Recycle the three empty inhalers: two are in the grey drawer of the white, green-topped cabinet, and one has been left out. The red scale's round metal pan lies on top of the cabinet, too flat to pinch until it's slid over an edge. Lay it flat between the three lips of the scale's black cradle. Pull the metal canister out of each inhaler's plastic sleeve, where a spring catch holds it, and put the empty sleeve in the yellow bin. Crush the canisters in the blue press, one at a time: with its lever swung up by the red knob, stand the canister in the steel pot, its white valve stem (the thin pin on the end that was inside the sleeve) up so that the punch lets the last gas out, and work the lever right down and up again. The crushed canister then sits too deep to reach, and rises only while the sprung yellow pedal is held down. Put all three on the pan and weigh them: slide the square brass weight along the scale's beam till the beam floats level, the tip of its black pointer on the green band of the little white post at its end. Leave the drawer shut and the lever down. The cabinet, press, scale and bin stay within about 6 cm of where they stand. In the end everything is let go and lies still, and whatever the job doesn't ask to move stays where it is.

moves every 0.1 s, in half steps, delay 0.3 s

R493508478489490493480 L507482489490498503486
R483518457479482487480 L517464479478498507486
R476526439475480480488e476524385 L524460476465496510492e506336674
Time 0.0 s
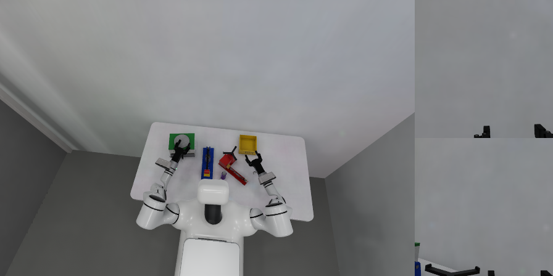C560 R570813405463496593593491536064e584772308 L464806423542488590589487457064e437769327

R474526440474480478500 L528460468459494515500e522338643
R468524444475480482500 L535464460455494515500e533350608
R464524444477480482500 L537472457457494515500e539368578
R460526445477480482500 L534480464463496513500e537392548
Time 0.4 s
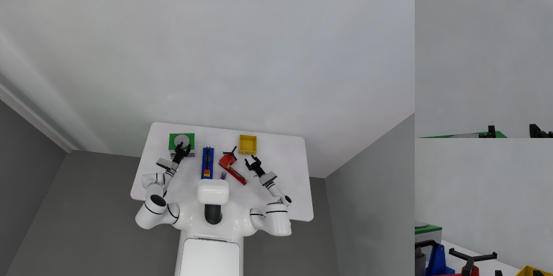C560 R565817397452513587586490550044e581775292 L467806419541500591590485459050e437755344

R458524447477478482500e535484458 L528494468467496510500
R478514467487488487500e534486474 L515496485482498505500
R484516467487488487500 L517496483480498507500
R469524456477482486500 L520504471471496510500
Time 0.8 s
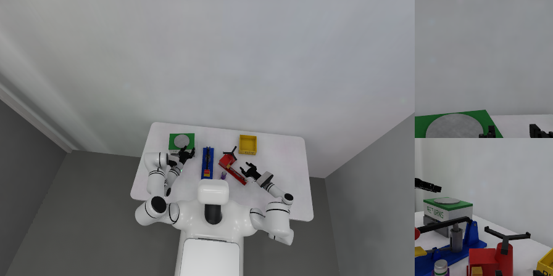C560 R556821386442534574576491564044e582774282 L473804410536531588593483468050e444731358

R463526452477476482500 L532496468469498510500
R467528454479478481500 L526498468467496512500
R465530456479478481500 L528496468467496510500
R463530458477476482500 L528496468469496510500
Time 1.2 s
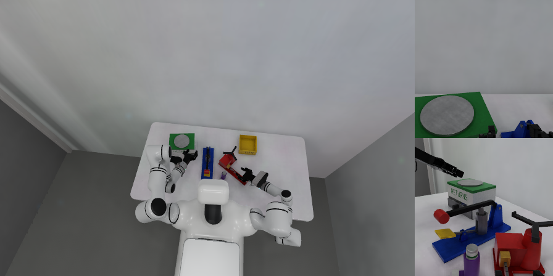C560 R549826377438549561568495574044e589772278 L477805404532549581595483473050e449717360

R480516477487484489500 L528496468469496510500
R496502496500494496500 L530498466467498510500
L530496466467498510500
L530494470469496510500
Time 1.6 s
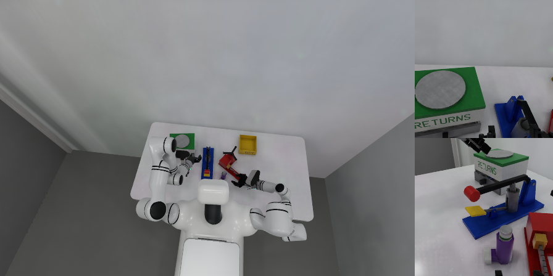C560 R542832369436565542556501583044e594770282 L483806396524571566597485480050e457698358

L534494470469496510500
L532496468469496510500
L534498466467498510500
L533500462467500510500
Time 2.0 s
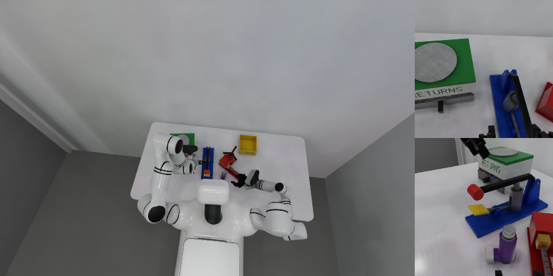C560 R542832368436565541555500584044e595770283 L488807387515589544599490488050e468681348

L525500478482500505500
L519502479484500507500
L512504475478498507500
L520502477480502507500
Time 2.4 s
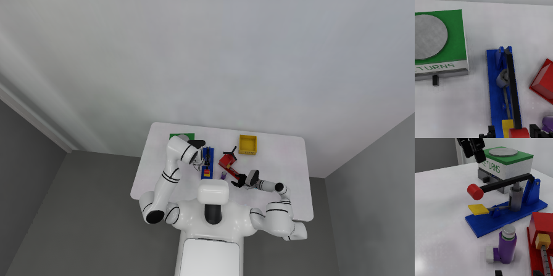C560 R542832368437565541555500584044e595770283 L494806381509596525599493491050e481678338

L507504485488500505500
L507502487490500505500
L507502487488500505500
L509502487488502505500
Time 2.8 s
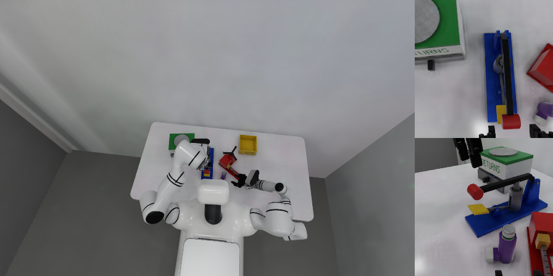C560 R542832368437565541555500584044e595770282 L497807377505599513600496493050e487681335

L505502488488500503500
L505504486488498503500
L505504488490498505500
L503504492494500504500
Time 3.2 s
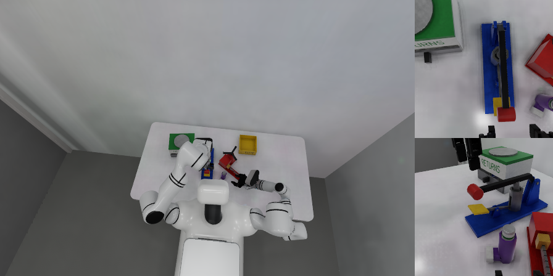C560 R542832368437565541555500584044e595770282 L499807375502600506600498494050e489683335

L500502496
hold
hold
hold
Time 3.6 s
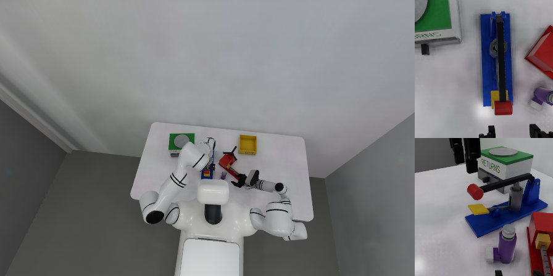C560 R542832368437565541555500584044e594770282 L500807373500600500600500495050e490686336

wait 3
R488500499507504508500 L497528512500500500495
R478498497515508517500 L495556522500502500495
R480500495509508517500 L493554517
R482502499509510521500 L497552508
R476502506518512525500 L499556510
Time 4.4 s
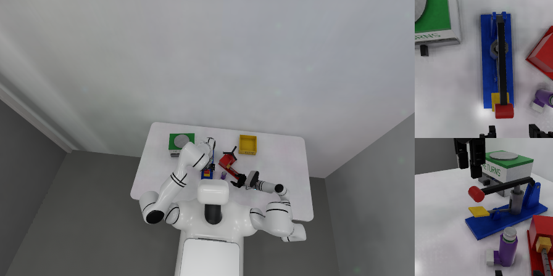C560 R540831368434559546556497583044e591771280 L499812376500600501600500494046e490689338

R478512507516514529500 L496550504
R481512511516512531500e476514526 L498540498
R472516528510508523500e487512545 L500520500500500500481
R461520539503506514500 L500508500500500500481
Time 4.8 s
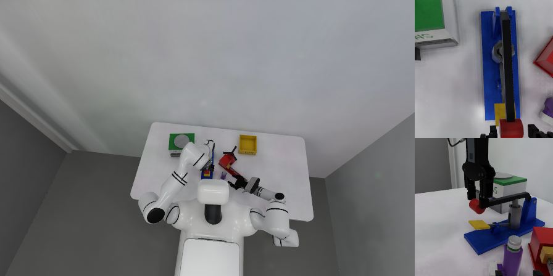C560 R537832369430545555560496580044e585773278 L499821377500600500600500494046e490697342

R459512539503502508500 L500502502500500500488
R464510531 L498500500500500500495
R474506526 L498478504504500500495
R477504520 L499454510508500499495
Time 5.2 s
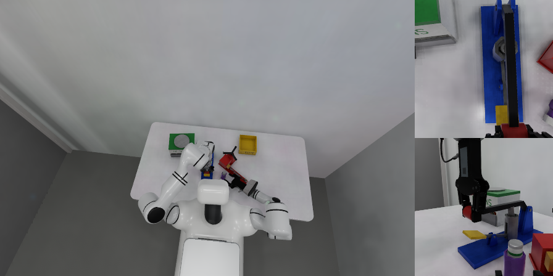C560 R529837375428532561565500576044e580776286 L499825377500600500600500494032e490700343

R489502513500500500474e511498511 L501434518510500499505
R496500506500500500474e516496505 L502430524512500499500
R504500502500500500484 L499450520510500499500
R504502502500500500488 L500450526510500499500
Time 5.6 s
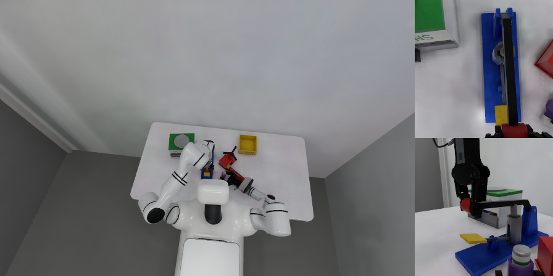C560 R525838378428531562565500576034e578776290 L499818379500600504600500494032e490695341

R502502500500500500488 L500440532510500499500
R502502500500500500488 L500438536510500499500
L501442542512500499500
Re516496499 L501444546512500499500
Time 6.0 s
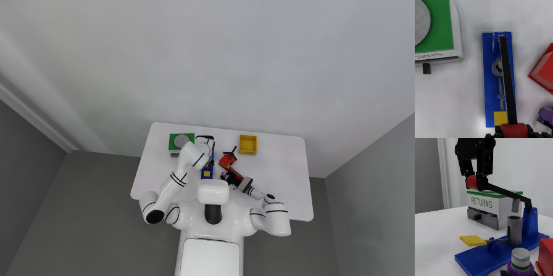C560 R525838379427531561565500576031e580776291 L499807384501599511600500494032e489687337

Re518496499 L503448546510500499500
R504476500 L504450560512500499500
R500450500 L503446574514500499500
R498442498 L503456578514500499500
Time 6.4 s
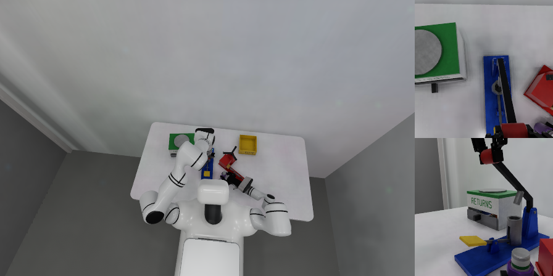C560 R525838379427531562565500576031e581775290 L500796393501598519600500494032e488682336

R496452494 L503468574514500499500
R494458494 L502478562512500499500
R492474495e527488488 L502486564510500499500
R491490493e522492499 L503490572512500499500
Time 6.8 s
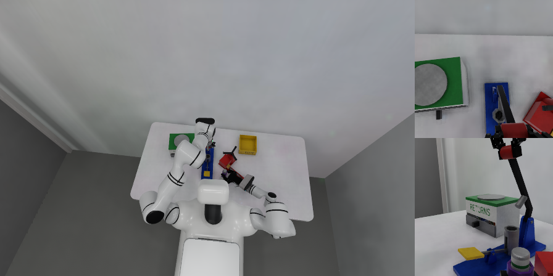C560 R526830379428532562565500576031e585774285 L501788406502596527600500494032e486683338

R492496495 L502494566512500499500
R490494495 L502502564510500499500
R488494495 L503506570510500499500
R488494495 L502508564510500499500
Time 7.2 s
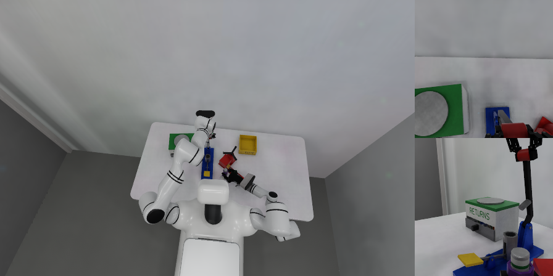C560 R527826379429532562565499576031e588773283 L502785421502593536600500494032e484689343

R492496497 L500506534
R496498498 L499504510
L500502502500500500514
L500500500500500500514
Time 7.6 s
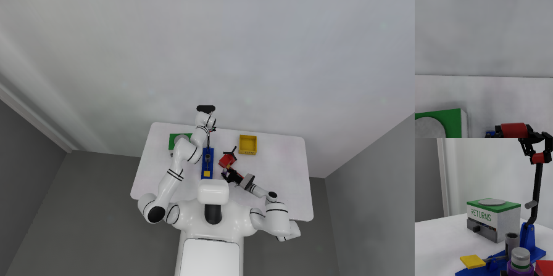C560 R525826379428531562565500576031e588773283 L502786432503591542600500494032e482697348

L498500500500500500510
hold
hold
hold
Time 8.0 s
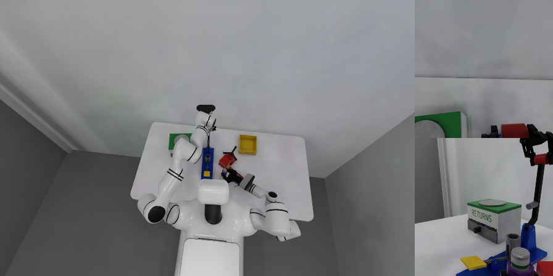C560 R525826379427531562565500576031e589773283 L502786433503591542600500494044e482698348

hold
R494494500507500491490 L499476480498502500495
R488486499515498483490 L497454460496504500495
R486484497515496483490e513492483 L503442462496504498500
R488486499515498481490e515492487 L501462452492510499500
R490486501515498479490 L496484434486516499500
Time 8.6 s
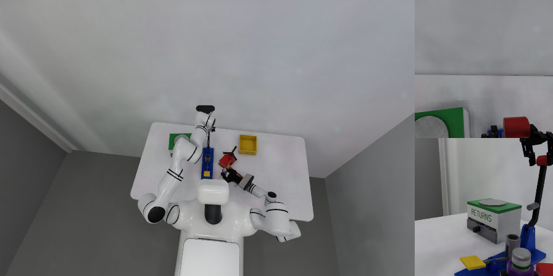C560 R524824379429532563564492577031e589772281 L501782428502592540600501492041e482693346

R488484499515496481490 L496490436484514499500
R488484499517498481490 L498494440484514499500
R486482499519498479490 L495504432480518499500
R488486499513498483490 L494504448484514499500
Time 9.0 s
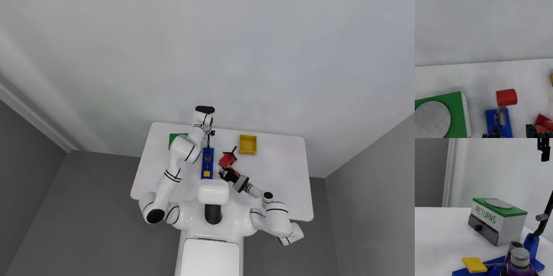C560 R521821379432534564560477576031e591771279 L501778418506594533599500484041e481683342

R490484501515496481490 L497508452484514499500
R486480501520496475490 L496520438478520501500
R480474501524496472490 L493526428474522502500
R480472501526494470490 L495526430474522500500
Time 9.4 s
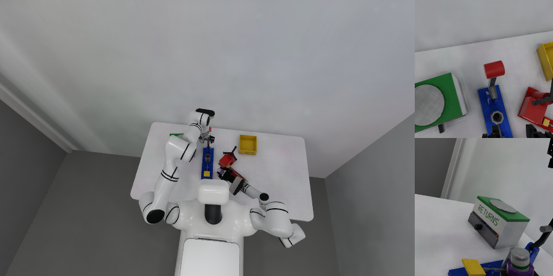C560 R518818378435536567555461574031e592770277 L501778406509597521596497472041e477679342

R480472501526492470490 L495522432476522500500
R480476503522496474490 L493522430476522502500
R488484503513500487490 L495512458484514501500
R490484505513500489490 L498512464486512501500
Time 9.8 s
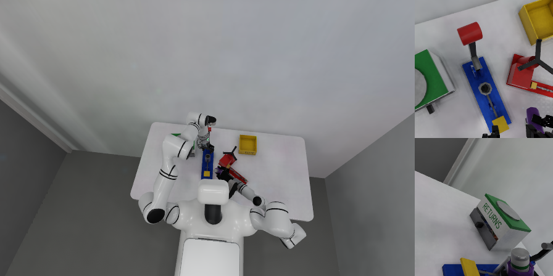C560 R514814378440538570541439568031e592770276 L500783392510599501590491457041e474680344

R490484503515498483490 L497514458486514501500
R486480501513498485490 L497516452484514501500
R494488502507500491490 L498510472490508501500
R494492502508500493490 L499508478492506501500
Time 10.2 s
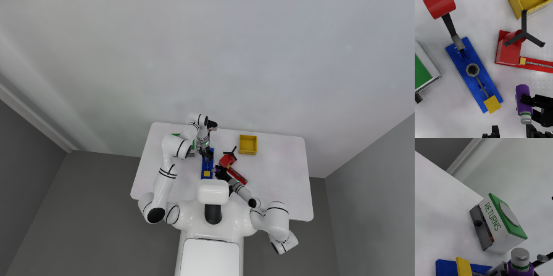C560 R511811378443537574529425560031e582772270 L499786381509599487583485447041e473682347

R494490502507500491490e496500496 L498508476492508501500
R494488502508500493490 L498510476492508501500
R496488502509500491490 L499508482492506501500
R496494500506500494490 L499506482494506500500
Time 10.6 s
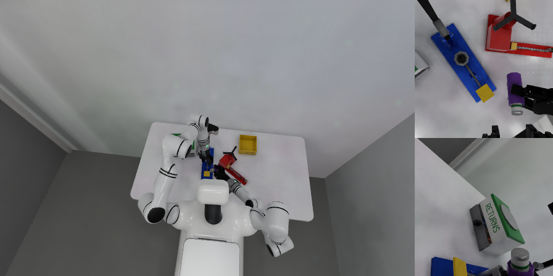C560 R510809378445537575524421556031e578772268 L499787376508598481580482443041e473684348

R496492502504500496490 L499508482494506500500
R496492502506500496490 L499506482494506500500
R496492502506500496490 L499506484494504500500
R498496502e506500504 L499504490
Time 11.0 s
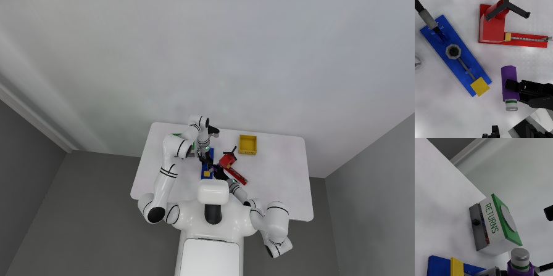C560 R509808378447536576519417553031e576772267 L499789372507597475578479440041e473686348

R500496502e508500503 L500504496
R500496502
hold
hold
